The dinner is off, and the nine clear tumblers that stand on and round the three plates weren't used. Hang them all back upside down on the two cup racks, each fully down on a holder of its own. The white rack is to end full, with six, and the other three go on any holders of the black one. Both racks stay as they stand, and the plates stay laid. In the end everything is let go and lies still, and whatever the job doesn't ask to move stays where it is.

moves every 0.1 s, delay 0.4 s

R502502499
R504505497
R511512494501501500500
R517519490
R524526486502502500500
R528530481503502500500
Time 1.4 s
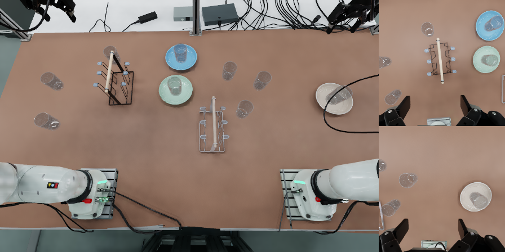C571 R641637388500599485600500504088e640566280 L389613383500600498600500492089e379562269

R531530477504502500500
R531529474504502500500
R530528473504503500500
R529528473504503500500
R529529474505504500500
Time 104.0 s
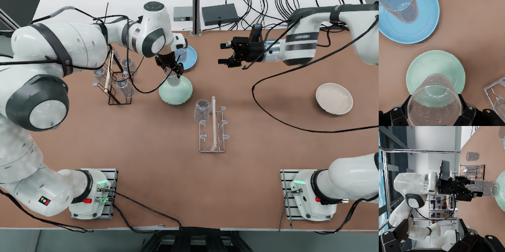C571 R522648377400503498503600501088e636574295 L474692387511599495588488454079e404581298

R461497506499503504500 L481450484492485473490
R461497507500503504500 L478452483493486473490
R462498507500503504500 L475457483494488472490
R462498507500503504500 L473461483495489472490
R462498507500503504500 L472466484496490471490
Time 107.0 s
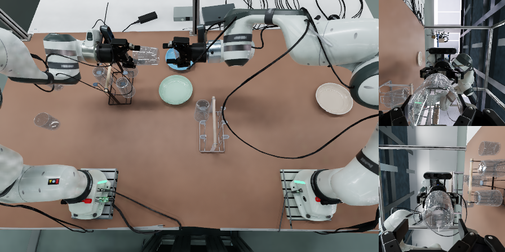C571 R468647379400502499502600501088e614593312 L450648378600504495504400500079e376570290

R498500502 L499498502500497497490
R498499501
hold
hold
hold
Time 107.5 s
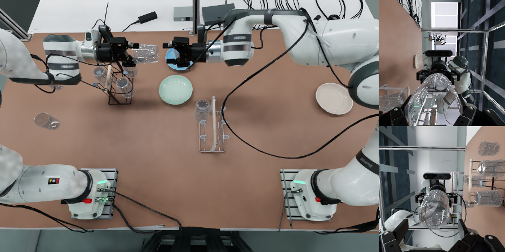C571 R468647379400501500501600499088e614594312 L450647380600500499500400501079e376570290

hold
hold
hold
hold
hold
hold
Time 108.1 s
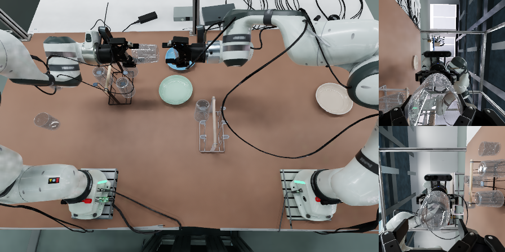C571 R467647379400500500500600499088e614594313 L450647380600499499499400501079e376570290

R492500500
R483499500 L500499499
R474500500
R466500501
R469502501
R475503503
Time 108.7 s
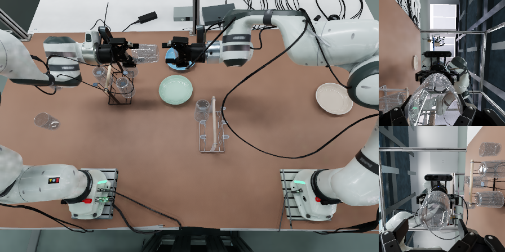C571 R467647379400500501500600500088e613594313 L450647380600499499499400501079e376570290

R485503504
R493503505
R498502504
R499502502
R498501499500498499492
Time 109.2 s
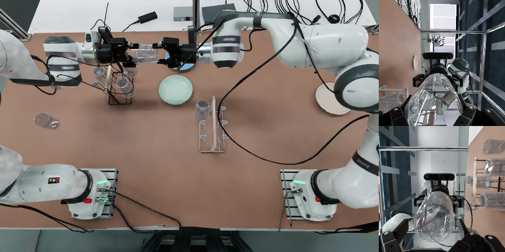C571 R458646378400500501500600500088e608598313 L450647380600499499499400501079e376570290

R498501497500498499492
R498500497500499499483 L500500500
R499500498499499500491
R500500499499499500486
R501500500500500500495
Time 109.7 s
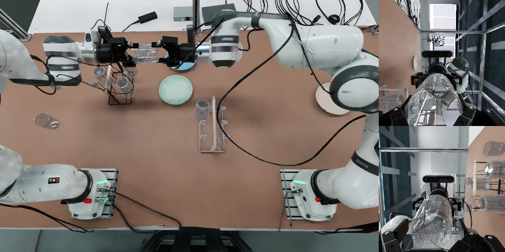C571 R457647380400500501500600500080e607600314 L450646380600499499499400500079e376570290

R501500500500500500479
R501501499500500500482 L500499499
R501501499500500500460
R501501499500500500460
R501500499500500500460 L500499499500500501514
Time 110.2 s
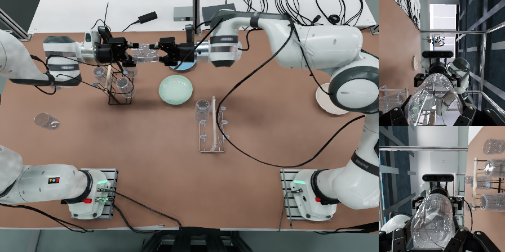C571 R456646380400500501500600500068e606600314 L450646380600499499499400500079e376570290

L500499499500500501509
L500499499500500501509
L500499499500500501507
R504498499500500499490 L495501500
R507499499500499498490 L490502500
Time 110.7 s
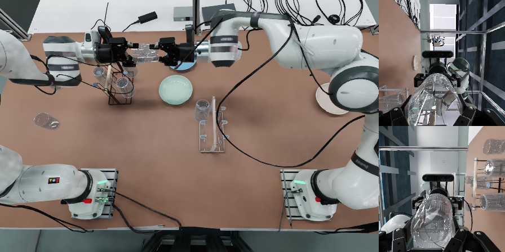C571 R456647380400500501500600500068e606600314 L450646380600499499499400500080e376570290

R515500498500498494490 L475503501499498504500
R524500497500496491490 L461504501499497507500
R531501495501495486490 L449506500499496512500
R536501493501494483490 L444507499499495515500
R532499491501495485490 L452508498499496515500
R530494487501494485490 L455514497498495518500
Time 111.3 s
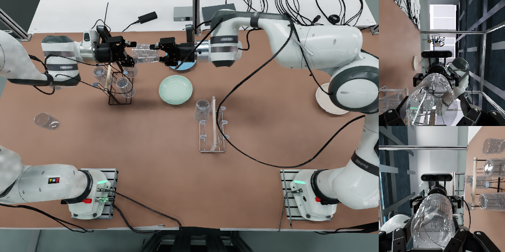C571 R457647380400502499502600500068e607600313 L448646380600500500500400500089e375569288

R528493484501493484490 L456520496497494520500
R524493485501493486490 L463521497497494518500
R525493485501493486490 L459521497496494519500
R525495484501493485490 L455522497496494520500
R523495485501494486490 L458522498496494519500
